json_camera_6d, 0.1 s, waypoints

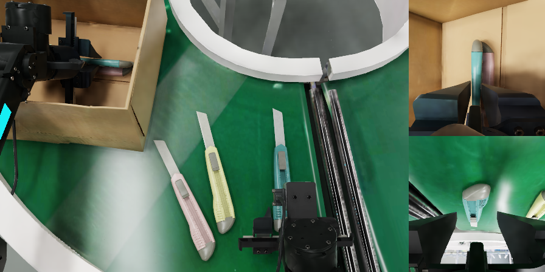R 138 132 660, 0 -38 92, -100 1 0, 52. L -213 -144 757, 30 -19 94, -8 97 22, 12. Camera 698, 0 -37 -93
{"right": {"position": [0.138, 0.132, 0.660], "rotation": [0.005, 0.924, 0.382, -1.000, 0.007, -0.002], "gripper": 0.052}, "left": {"position": [-0.213, -0.144, 0.757], "rotation": [0.951, 0.137, -0.276, -0.075, 0.972, 0.222], "gripper": 0.012}}

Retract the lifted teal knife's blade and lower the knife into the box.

{"right": {"position": [0.138, 0.134, 0.666], "rotation": [0.005, 0.926, 0.378, -1.000, 0.006, -0.001], "gripper": 0.052}, "left": {"position": [-0.213, -0.145, 0.758], "rotation": [0.952, 0.137, -0.273, -0.074, 0.971, 0.228], "gripper": 0.030}}
